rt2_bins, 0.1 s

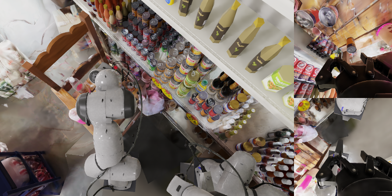R -68 -22 456, -2 9 -100, -98 -21 0, 72. L 584 476 169, 43 12 -89, -33 94 -3, 72. Camera 72 133 1335, 30 2 -95, 8 -100 0

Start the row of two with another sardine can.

0 128 128 128 128 128 128 50 128 129 122 128 128 129 49
